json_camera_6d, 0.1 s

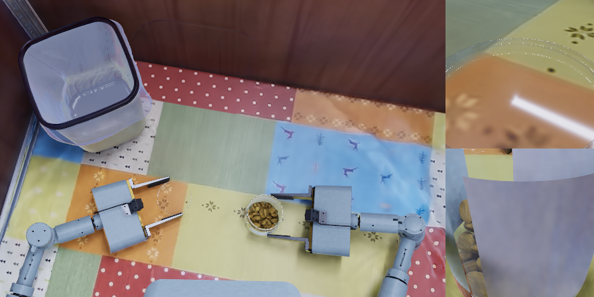R 124 160 1157, -96 -3 27, 11 -95 28, 88. L -129 123 1202, 91 -27 32, 36 89 -27, 88. Camera 1206, 0 -28 -96
{"right": {"position": [0.124, 0.160, 1.157], "rotation": [-0.250, -0.300, -0.921, 0.106, -0.954, 0.282], "gripper": 0.088}, "left": {"position": [-0.129, 0.123, 1.202], "rotation": [0.212, -0.361, -0.908, 0.362, 0.892, -0.270], "gripper": 0.088}}

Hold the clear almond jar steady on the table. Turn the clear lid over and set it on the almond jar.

{"right": {"position": [0.112, 0.160, 1.159], "rotation": [-0.248, -0.302, -0.921, 0.100, -0.953, 0.285], "gripper": 0.088}, "left": {"position": [-0.123, 0.122, 1.204], "rotation": [0.209, -0.363, -0.908, 0.360, 0.892, -0.274], "gripper": 0.088}}
